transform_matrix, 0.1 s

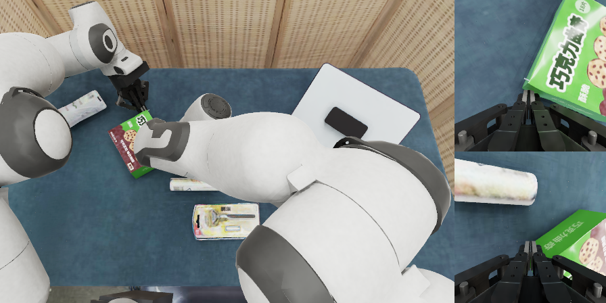R 455 176 39, -2 42 -91, -14 90 42, 1. L 609 296 35, -37 -30 -88, -85 49 19, 1. Camera 144 -4 855, 39 2 -92, 7 -100 1
right matrix: -0.990 -0.138 -0.018 0.455 -0.132 0.896 0.424 0.176 -0.042 0.422 -0.906 0.039; gripper: 0.001
left matrix: -0.376 -0.850 -0.369 0.609 -0.819 0.492 -0.296 0.296 0.433 0.191 -0.881 0.035; gripper: 0.001

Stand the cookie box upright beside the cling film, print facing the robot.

right matrix: -0.988 -0.153 -0.030 0.459 -0.151 0.886 0.438 0.179 -0.040 0.437 -0.898 0.039; gripper: 0.000
left matrix: -0.385 -0.840 -0.382 0.601 -0.817 0.503 -0.282 0.294 0.429 0.203 -0.880 0.037; gripper: 0.000
